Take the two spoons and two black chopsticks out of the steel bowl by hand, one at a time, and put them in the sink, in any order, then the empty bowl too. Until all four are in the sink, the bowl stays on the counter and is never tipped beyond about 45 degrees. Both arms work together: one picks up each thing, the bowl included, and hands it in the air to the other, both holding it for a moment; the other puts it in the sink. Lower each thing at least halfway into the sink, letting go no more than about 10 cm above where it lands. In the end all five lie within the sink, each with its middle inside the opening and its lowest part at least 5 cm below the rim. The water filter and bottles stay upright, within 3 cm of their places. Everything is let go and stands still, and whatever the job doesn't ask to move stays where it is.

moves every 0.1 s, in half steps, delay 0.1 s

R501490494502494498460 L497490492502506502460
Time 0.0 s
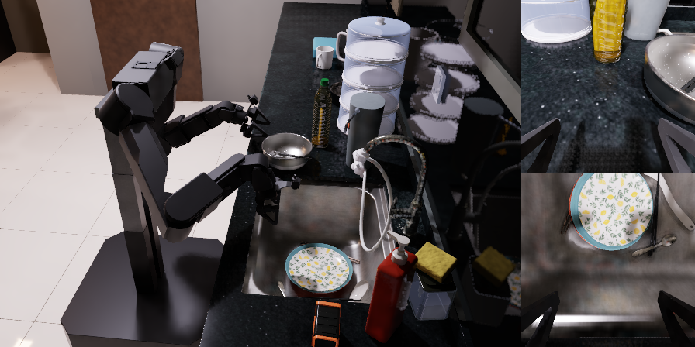C534 R512737533530595496490499400099e447692481 L507724646591538487487498401100e399746673

R503480488505486493460 L491486487503512508460
R501460468510476485460 L485456469505526510460
R495446450512468481470e419444438 L482432458511536511466
R496436438514464478486e409430435 L481414452513542509482
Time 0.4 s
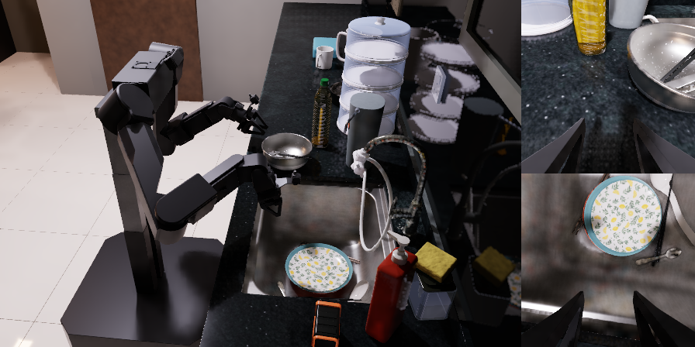C534 R513732531536593509507507400044e441689476 L505722642584548475473498404042e406745677

R501426436513462474500 L479410448511544511500
R510424441515464472500 L481416448513542511500
R504446441514466478500 L484420443513542511500e695368657
R499464452514466482500 L500444440528536515500e742280678
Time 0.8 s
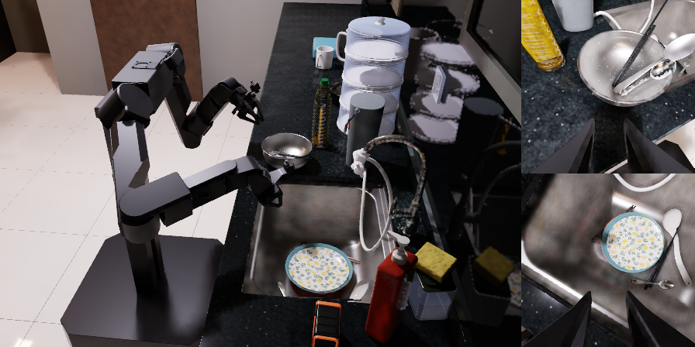C534 R513717524545583534541514410034e425677467 L500707629566559453445495416029e434736688

R500470458516466480500 L517464446548530513500
R500474464516466480500 L538480416544524520500
R498478464516466480500 L559498411548514521500
R501474468518466480500 L576502422552506521500e643284401
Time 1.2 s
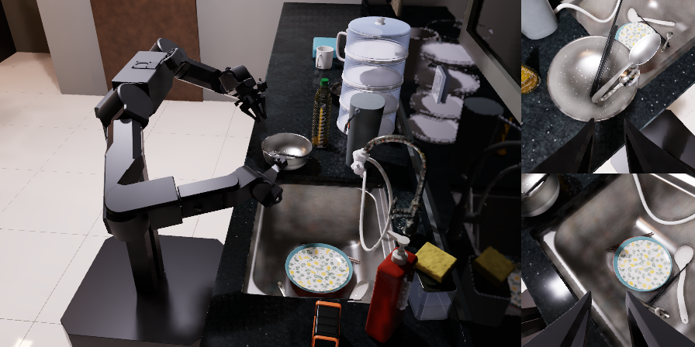C534 R511710520543570558570515430034e420673464 L503699616548578460430506429029e478691704

R502472466516466480500 L576500416550506519500e604318375
R509468471518464480500 L580498417550504517500
R516458480522464478500 L582496417548502519500
R518458480520466476500 L584496415546500519500e528372344
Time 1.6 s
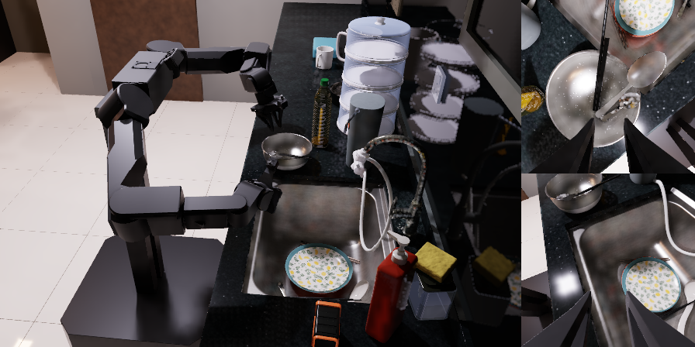C534 R508705517530556578590511458034e423674465 L515699598531594487422517440029e498655681

R514464476518468478500 L590494418546498515500e509376332
R516472480512478485500 L590500422539496510500
R517484488507488491500 L587510425533494509500
R508490495504494496500 L563518447521492510500
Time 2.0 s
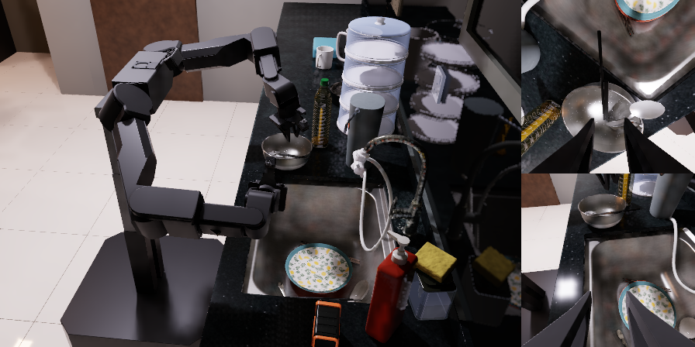C534 R509699514518543588598502479034e432676469 L527699581518597514415523452029e501635650

R506494499 L555510468514490499500
R504494504 L531500491506492499500
R504494504 L521498504502492498500e494490484
R500502504 L506498503
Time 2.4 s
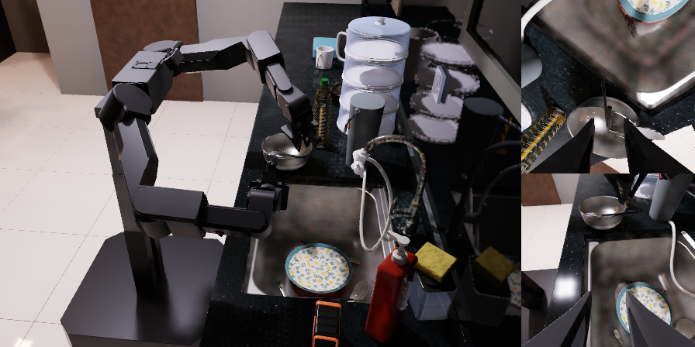C534 R509697513518543588598500480034e434677469 L534702574515596522416524452029e499634634

R500506504 L504496504
hold
Re500494498
Re498490496
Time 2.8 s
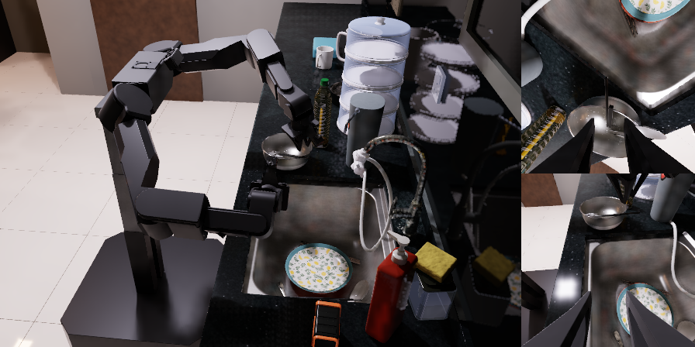C534 R510698513517543589598501481034e435679470 L534702574515596523416525451029e498633634

Re498488496
Re498488496
Re498488496
Re498486496
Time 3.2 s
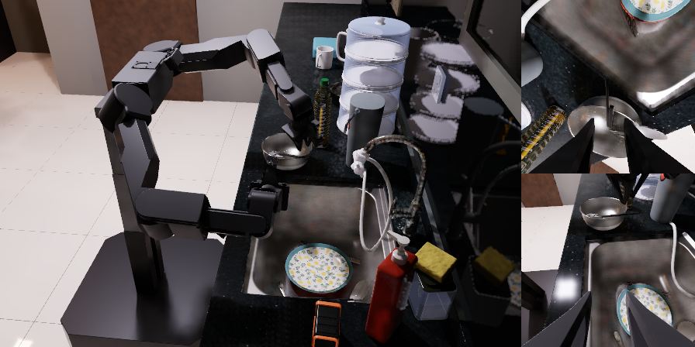C534 R510698513517542589598501481034e435679470 L535702575515596523416525451029e498633634

Re498486496
Re497486494
L504510500
L508522501
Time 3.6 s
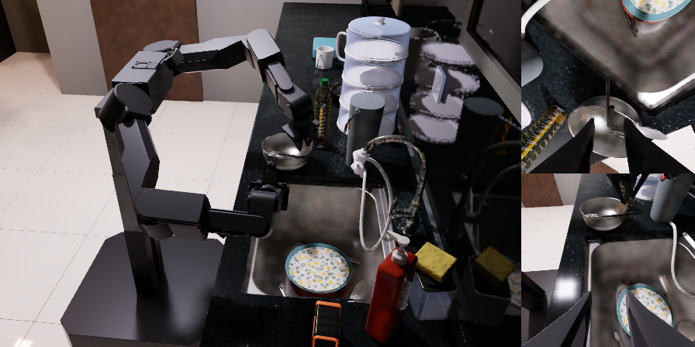C534 R510698513517542589598501481034e435679470 L535702575515596523417525451029e498633633

L512542501
L510562501e497514472
L506564501e495512470
L505544508506500499500
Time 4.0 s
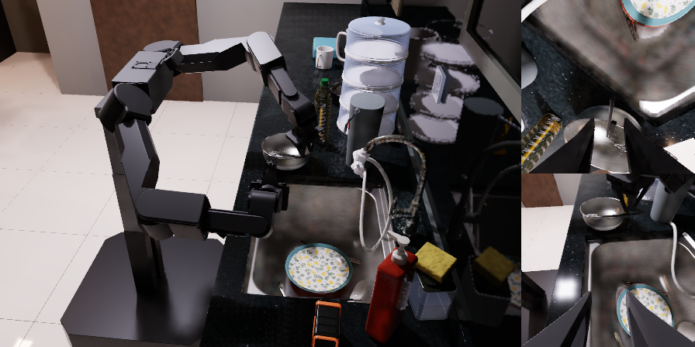C534 R510698513517542589598501481034e435680470 L537710575514597522417524449029e499635632

L504526500
L502522504
L498516500
L498510498
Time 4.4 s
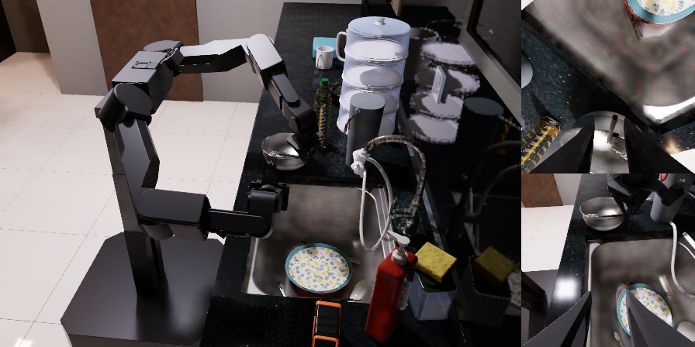C534 R510698513517542589598501481034e435680470 L538713576514596523418524449029e498636630

L498508498
L498508498
L498508498
L498508498
L496506498
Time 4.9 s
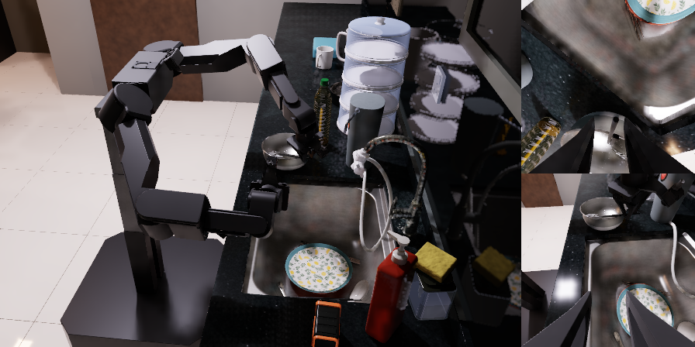C534 R510698513517542589598501481034e435680470 L539714576514596523418524449029e498636630

L498504498
hold
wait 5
L500500500500502500471
L500500500500502500471
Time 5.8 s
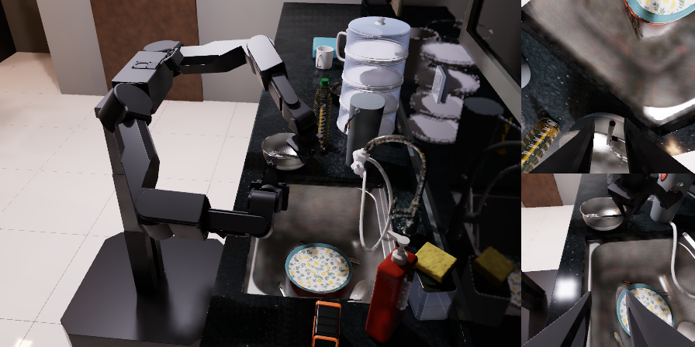C534 R510698513517542589598501481034e435680470 L538714576514596523417524450022e499637630

L500500500500500500486
hold
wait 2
R494492517502500500506 L502496500
R489486531506498499506 L506490497
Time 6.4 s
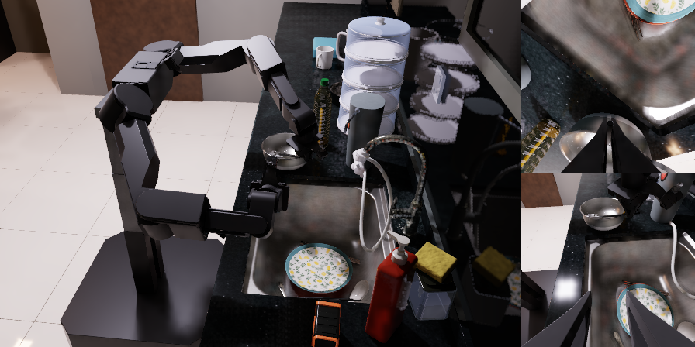C534 R510698513518542589598501480035e435680470 L538714576514596523417524450003e499637629

R471472569510492497500 L513472493
R464458596514490495500 L521454488
R450448620517486490500 L516426482494500497498
R449444626519486492500 L507400475486504497498e483434506
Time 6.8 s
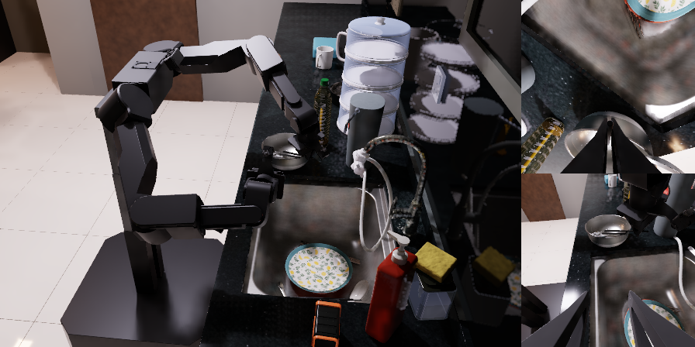C534 R506692526518533593598503480039e431686471 L540712575514596524416524452003e498635629

R446444620517484490500 L484380478474512497498e482414544
R447450614515486490500 L469376489465518494498
R461462585511490493500 L439388498460526502498
R466476560505490493500 L436396503458528502498
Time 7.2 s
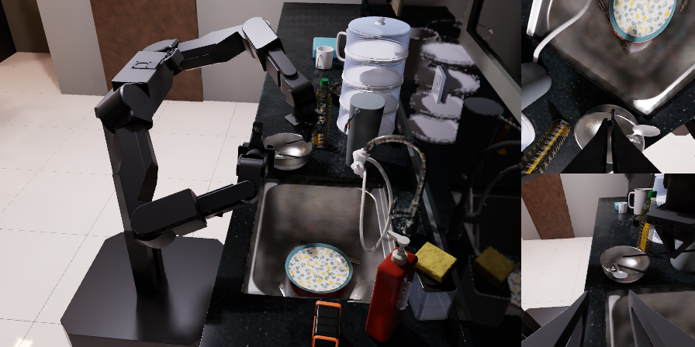C534 R499682547513519597599503487039e430694473 L536690570518598504412517456003e495622637

R485488526 L427400493456530501498
R491496509 L423402492456530501498e484468598
R496500504 L425414494458530500498e487484592
R496500502 L432422499458530498498
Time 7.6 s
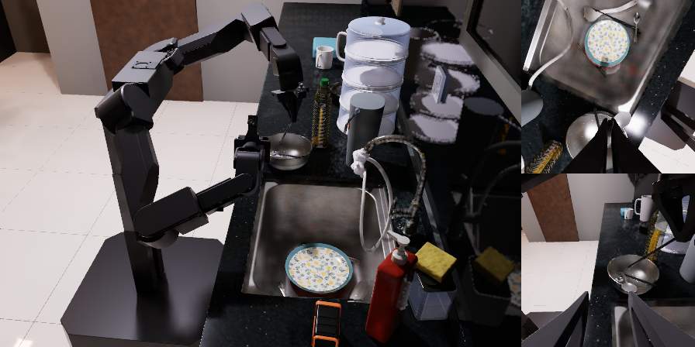C534 R496680552510517598599502489039e430696475 L524673568514594470405505470003e494617657

R496500502 L429448497456530499498
R496500502 L428472499456528501498
L424500502460530502498
L426504502460530500498
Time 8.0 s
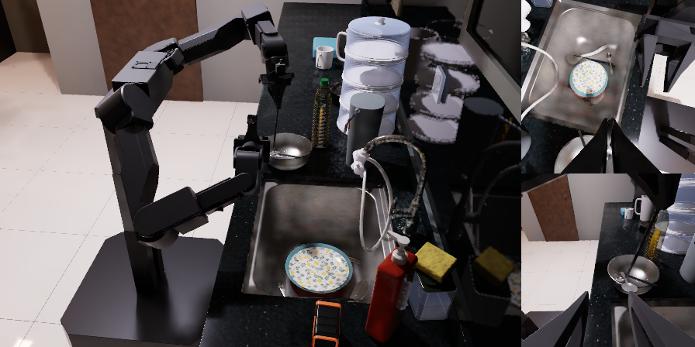C534 R496680552510517598599501490039e430696475 L512663566507579439401500488003e493621672

L432498501460528500498e512574553
L436498503462524500498e511578547
L452498501472518503498
L462496506484514502498
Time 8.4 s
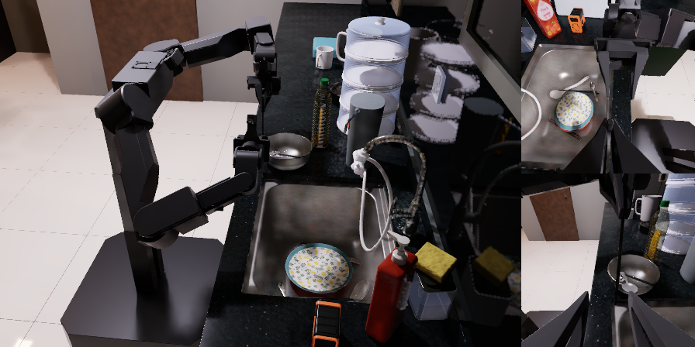C534 R496680553510517598599501490039e430696475 L500665565494560420400499506003e496633680

L484488504490506497498
L495486507
L497492506
L496492504
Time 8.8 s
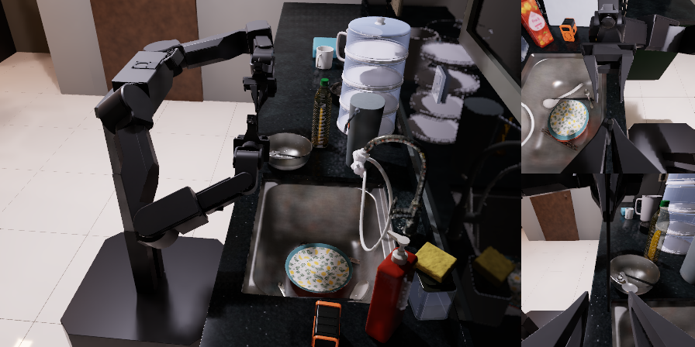C534 R496680553510517598599501490039e430696475 L497664565491556418401500511003e496637682

L496492504
L496492504
L498494504
L500496502
hold
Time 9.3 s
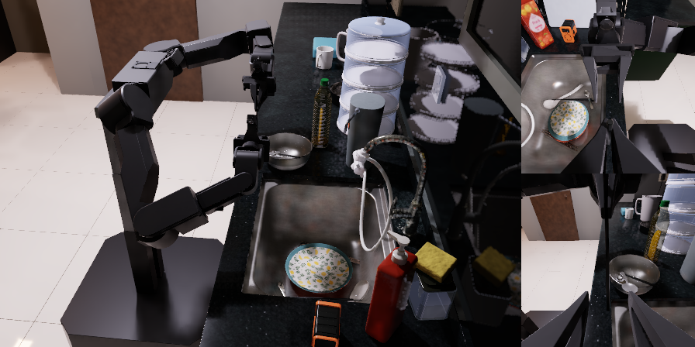C534 R496680553510517598599501490039e430696475 L497663565491555417401500511003e496637683

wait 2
R501502514
R503506528
R502508554
R502512574
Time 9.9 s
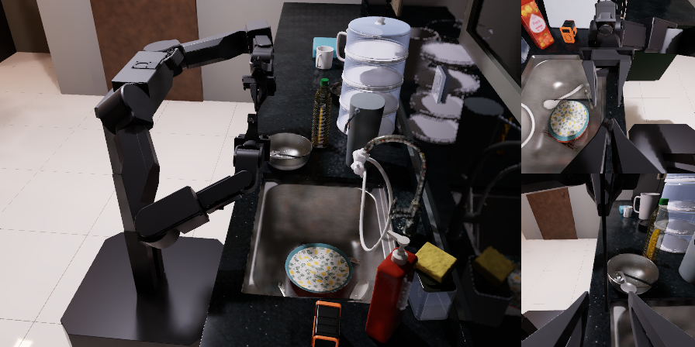C534 R497681555512519597599500488039e432697476 L497663565491555417401500511003e496637683

R497508571504496500500
R494506557
R496506535
R497506524
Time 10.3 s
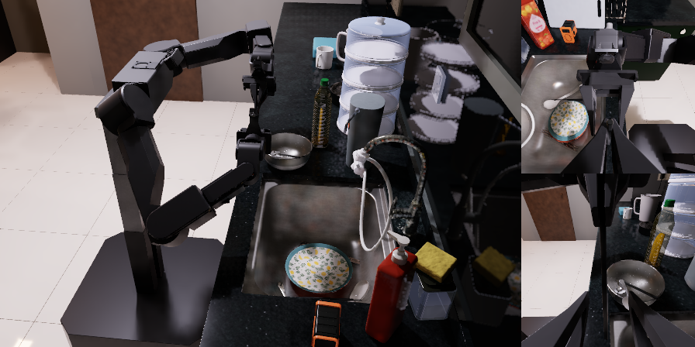C534 R498682567512518598599500488039e436703481 L497663565491555417401500511003e496637683

R499508514
R497506510
R497506506
R497506506
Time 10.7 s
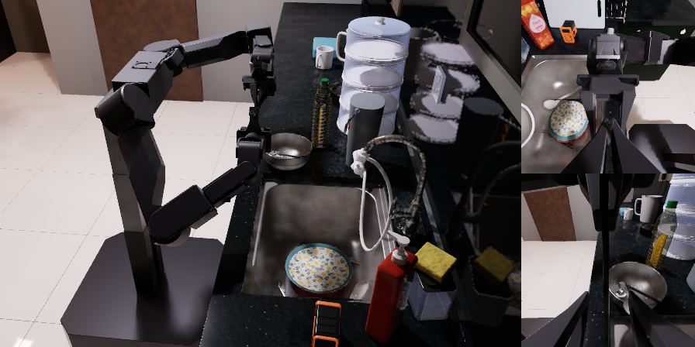C534 R498682568512517598599499488039e437704482 L497663565491555417401500511003e496637683

R499506506500498502461
R499504506500498502461
R498504504500498502475
R500502502500498502495
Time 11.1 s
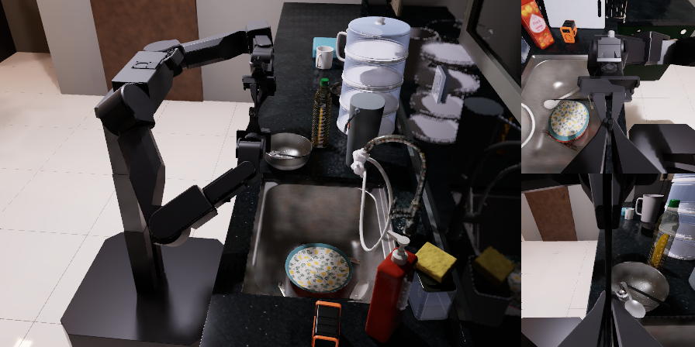C534 R498682569511518598599500489005e437705483 L497663565491555417401500511003e496637683

hold
hold
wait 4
L500500500500500500526
L500500500500500500526
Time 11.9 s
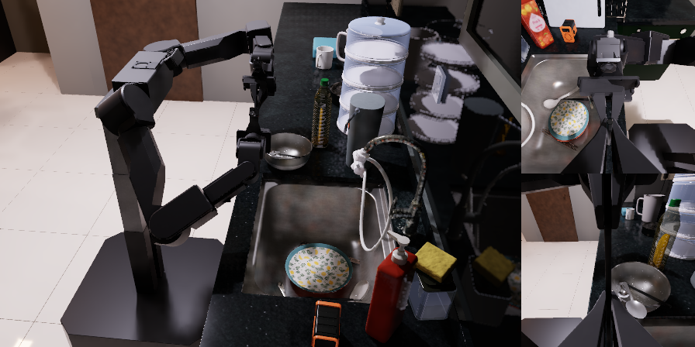C534 R497683569510518598599501490005e437705483 L497663565491555417401500511007e496637683

L500500500500500500518
R503492494
R503494494
R503494494
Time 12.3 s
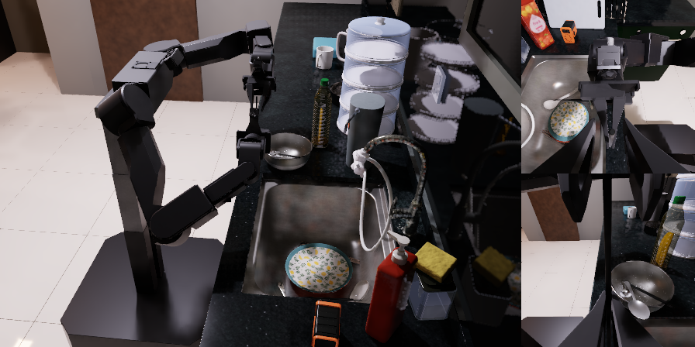C534 R497684570509518598600502491005e438705483 L497663565491555417401500511028e496637683

R503494494
R504504479496502500496 L501492512
R502514466490502501496 L503484526
R513538434477502506496 L513486549506494501500
R519556414469502511496 L519490562512492503500
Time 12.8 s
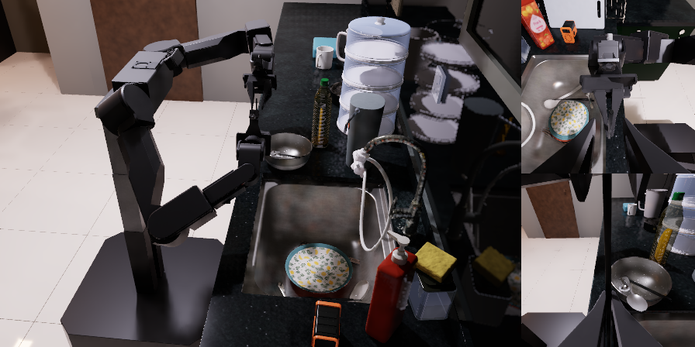C534 R497685566508522597600501491005e437703481 L498662569491556417401499511028e495637685

R544580421457504514496 L530522557524486503500
R556596440453504517496 L541558550535480504500
R567602467453502517496 L545588542541478508500e504508496
R572610478452500517496 L550594541541476508500e511514487
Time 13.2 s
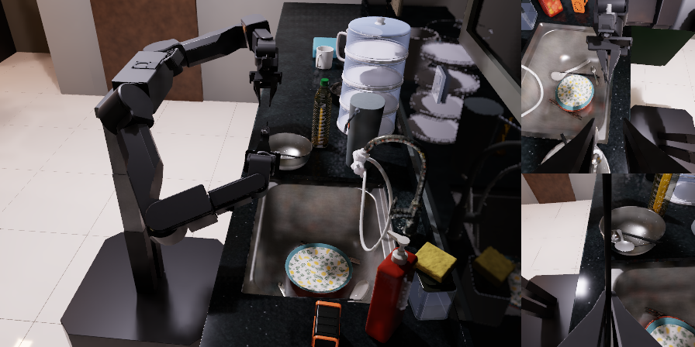C534 R504702551506552585599507489005e439693477 L504668580498571429400497499028e492634691

R573612486452498517496 L554600537541474508500
R575610482450500517496e589460541 L556612538545472509500
R570610479450502517496e587456545 L554614535543476510500
R567612471448502518496 L554616535543476510500e526532455
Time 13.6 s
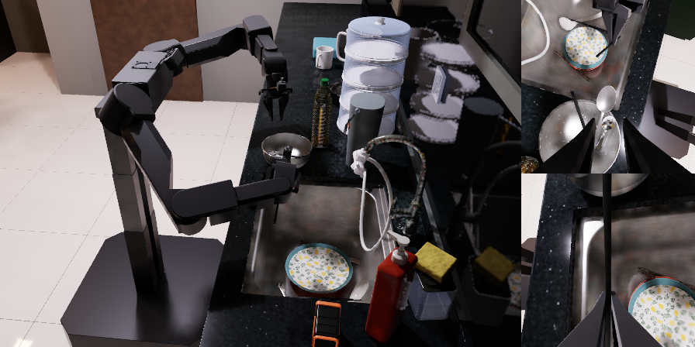C534 R518725547498579561598513487005e454690485 L514687589505588453402495480028e494635687

R547620485453502517496 L556616538543474508500e527538453
R526632497458500518496e563504568 L547610531537476510500
R502636500461500516496e549510561 L537580524529482505500
R493636487455500515496 L530554517520488502500
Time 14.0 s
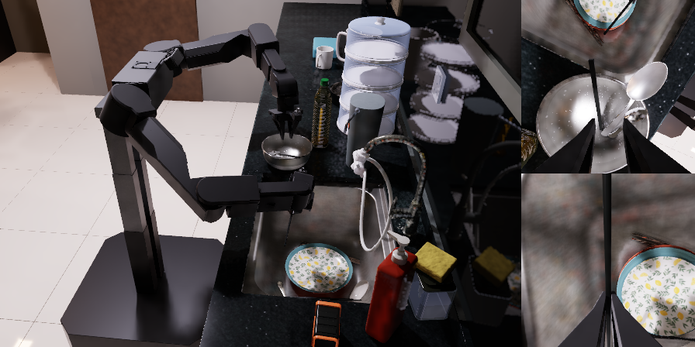C534 R526750545489594532597518482005e468689497 L523707596506598480407498464028e498640679

R486630497463500514496 L515530510510494503500
R479640508467500515496 L509516505504496502500
R469632509478500516496 L504512504e501488490
R472608503485502514496 L502510502e501484488
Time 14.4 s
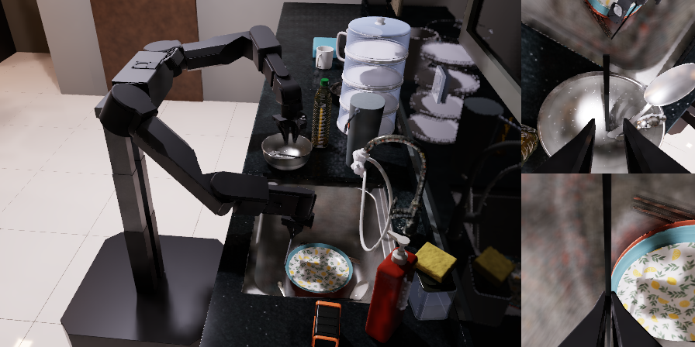C534 R526773544483598507596518478005e475693510 L526711597505599485408499460028e499641676

R485568491491502507496 L503506506
R487544489494502505496 L506498499
R485526493496500502514 L504502500
R486516499498500504514
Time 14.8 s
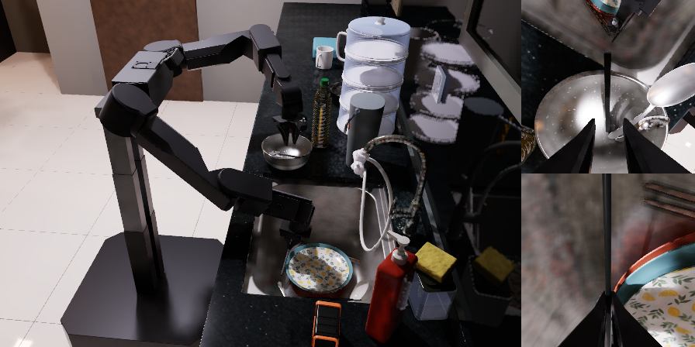C534 R525784544481598503595519475005e478696519 L526712598505599486408499460028e499640675

R486514503500498504511
R488512501
R488512503
R488512503
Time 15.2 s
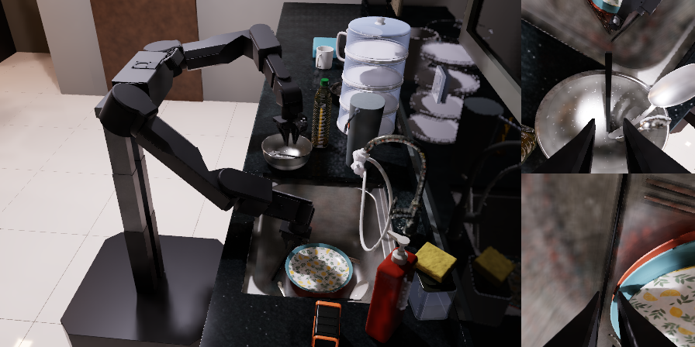C534 R525785543480598503595520475017e478697519 L526713598505599487408500460028e499640675

R488510505
R492508503
R496504502
hold
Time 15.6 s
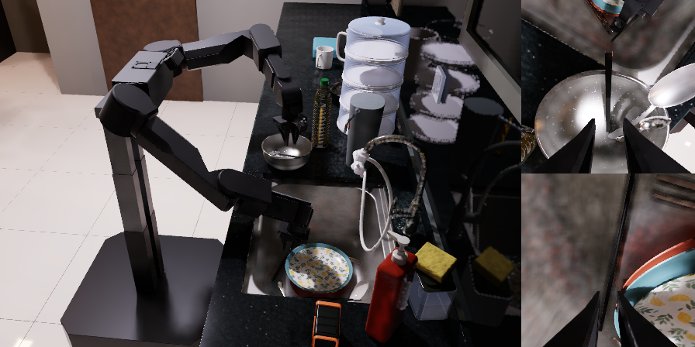C534 R523786543479598503595521475017e478697519 L526713598505599487408499460028e499640674

hold
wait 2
R502480500 L502510498
R502460500 L504522496
R510418501509502491500 L503544492
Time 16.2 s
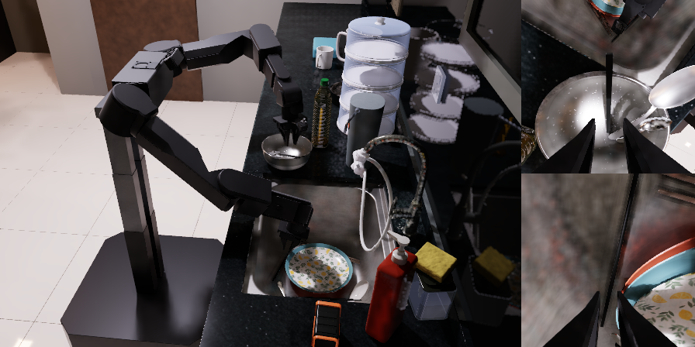C534 R522784544478597500595522476017e477697517 L526713597506599487409500459028e499640674

R514388484514506484500 L501562490
R519370470523510473500 L497564494
R523366471531514467500 L498552498
R522360480534512464500e439446400 L502532500
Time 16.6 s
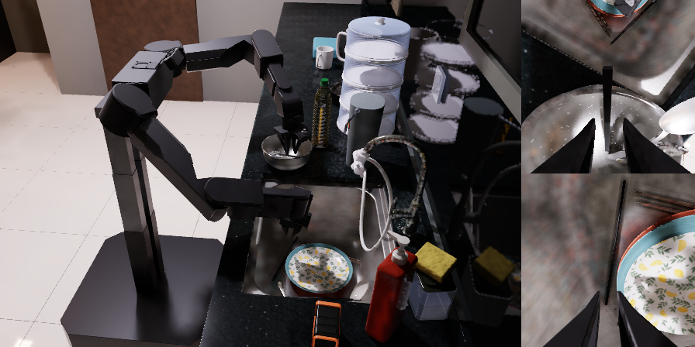C534 R525765541488598513595515471017e469693502 L527722595505599487409499459028e501645671

R522364480533512464500e443448413 L502524502
R518390478519506472500 L500516502
R517412486518506478500 L498512500
R514448497511504487500 L498510500
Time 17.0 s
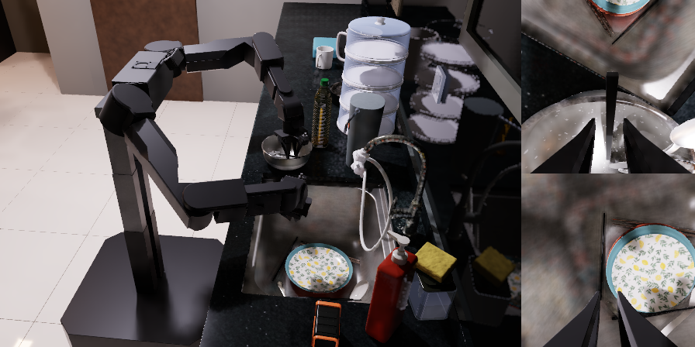C534 R527746538508594532594504465017e459687487 L527724595505599487409499459028e501646670

R508470497503500494500 L498510500
R505482493 L498508502
R507482493 L498508502
R507482493 L498506502
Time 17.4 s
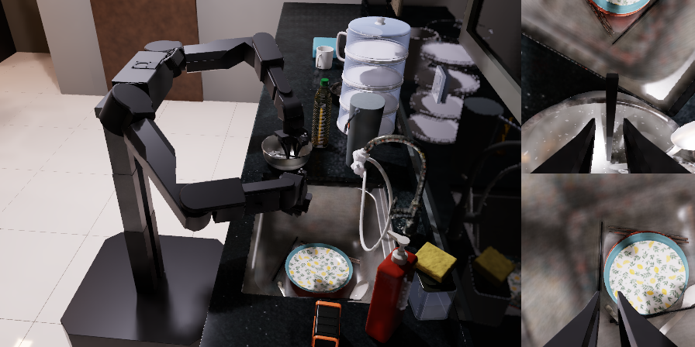C534 R528743539511593535594502465017e458686486 L527725595505599487409500459028e501647670

R507482493
R507482491
R505486493
R504492498
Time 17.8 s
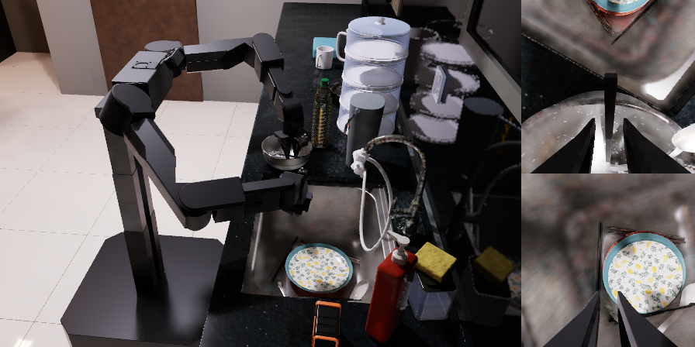C534 R528741538512593535593501464017e457686485 L527725595505599487409499459028e502647670

hold
hold
hold
L500500500500500500473
L500500500500500500473
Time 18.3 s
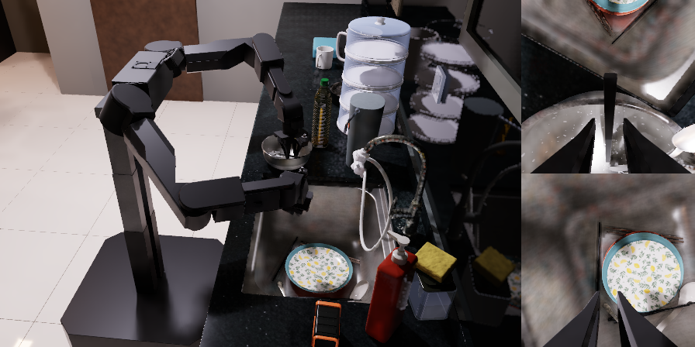C534 R529741538512593535593501464017e457685485 L527725595505599487409499460021e502647670

L500500500500500500487
L500500500500500500495
L498500498500500500495
hold
R494490505508498497523 L502496498
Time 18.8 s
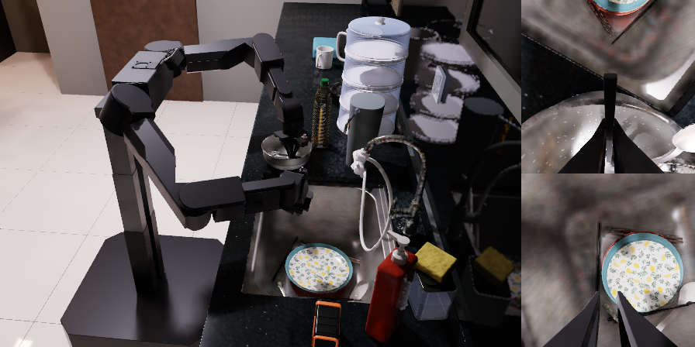C534 R529741538513593535593501464017e457685485 L527725595505599487409500460006e502647670

R491478507514498497523 L506490497
R479456508527494493513 L515470490
R469444511537492492500 L520452484
R465434512543492491500 L519422470490502497496
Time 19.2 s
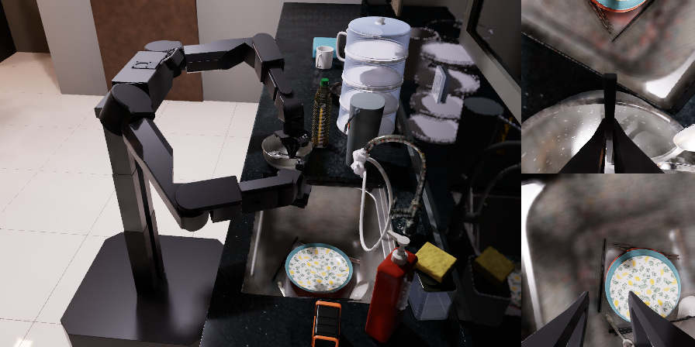C534 R527731541515585550595501468039e454684483 L528725595504599488408499460006e501646670

R459442514545490491500 L514398460483504494496
R458446518546490493500 L500392458469510493496
R458442518546488493500 L483398455459516492496
R460440518545488491500 L470408463455518493496e488512560
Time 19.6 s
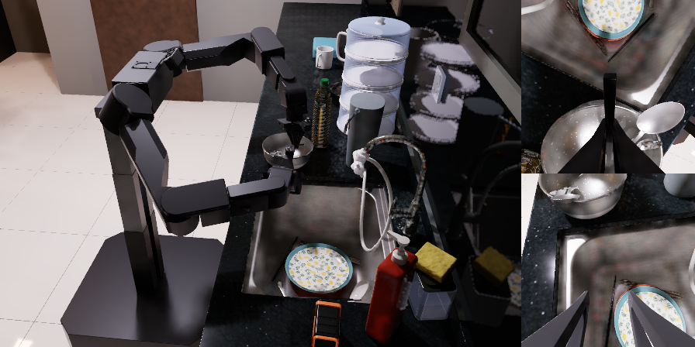C534 R521714546517561578597503477039e447684478 L529708587506596473406497466006e500641671

R462440518546490493500 L464412464453520493496e488524560
R461446516544490495500 L461420456449520493496
R463448516542490494500 L457434458451522495496
R473468511530494497500 L462448460453522493496
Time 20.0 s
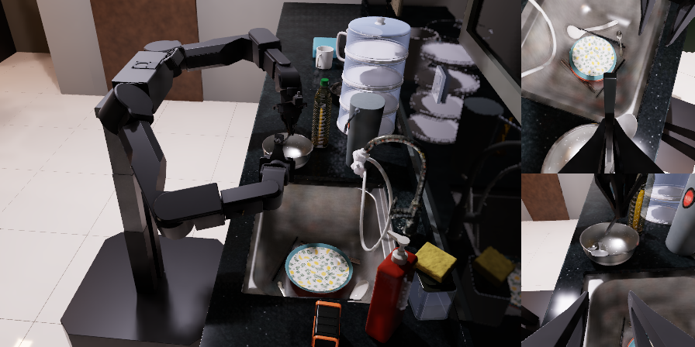C534 R514697550513530595599501487039e443687476 L524692579505581441402492481006e498645681

R481484510518496500500 L466460463453520491496
R489502507508498501500 L462482464453520495496
R492512505 L462494464453520495496e499580510
R494518503 L464498466455518495496e498584502
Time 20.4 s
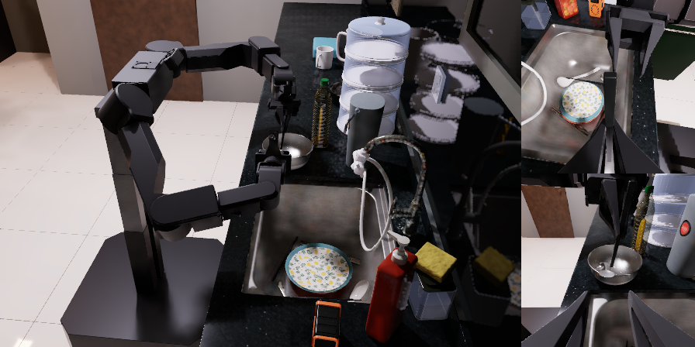C534 R512691551511518598599499489039e441689476 L518685570499556417400496498006e498654685

R494520503 L466496465456518499496
R496520502 L477492474468514497496
R498514502 L492492481480506498496
R500508502 L501490488490502499496
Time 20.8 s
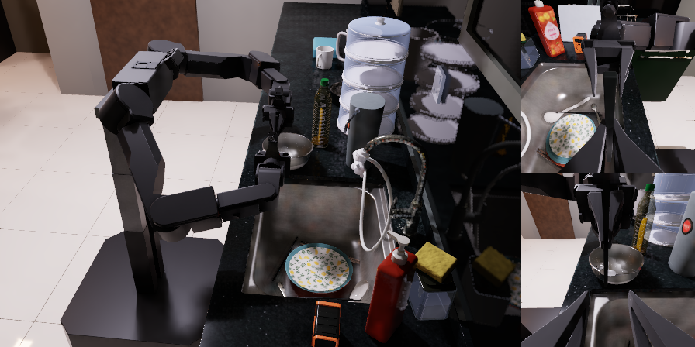C534 R511692551511518598599500489039e441690476 L512686565490532406400499510006e497667685

R500504502 L501490494
R500504502 L504488496
R500504502 L502488496
L502488496
L502488496
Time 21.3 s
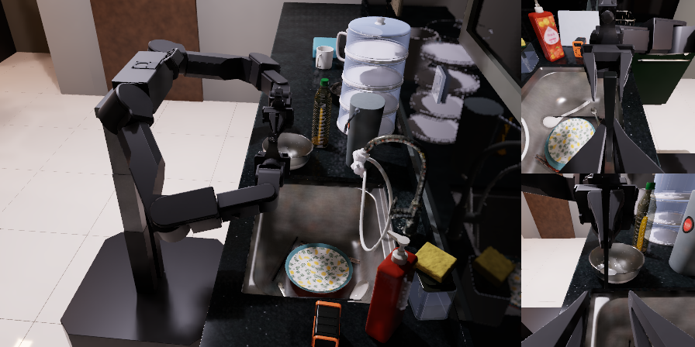C534 R511693551511518598599500489039e441690476 L512686565490530405401499511006e497669684

L502492496
L502494498
hold
hold
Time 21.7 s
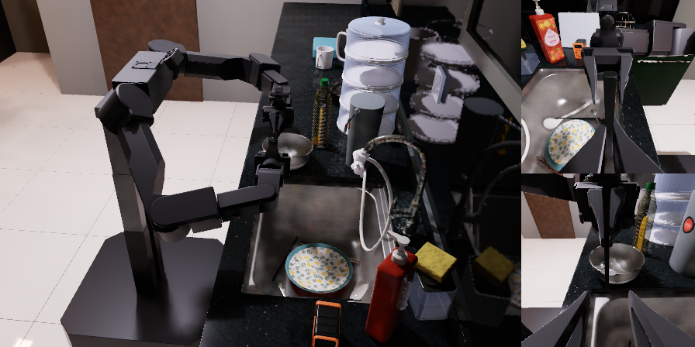C534 R511693551511518598599500489039e441690477 L512685564490530405401500511006e498669684

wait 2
R501504514
R503506528
R500506556
R500504574
R495500571504494498500
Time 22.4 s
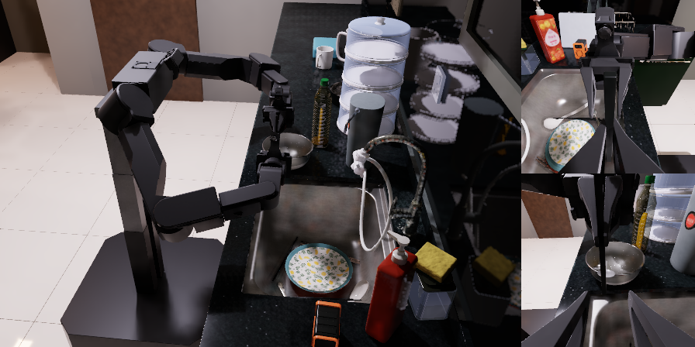C534 R513696558512519597599501487039e443693479 L512685564490530405401500511006e498669684

R496500557504496498500
R499500530
R496496519
R499494508
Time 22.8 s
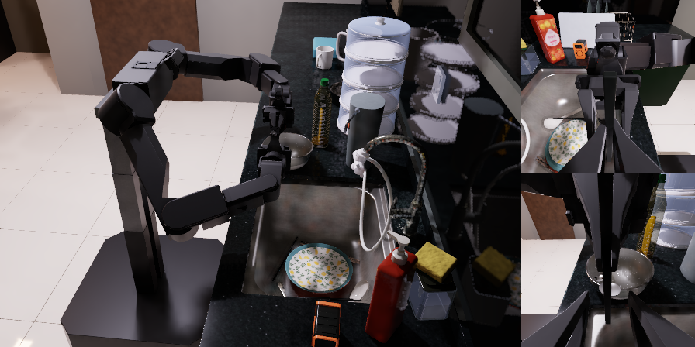C534 R513697568511518598599501489039e446698483 L512685564490530405401500511006e498669684

R498494504
R498494500
R498494500
R498494500500498498461
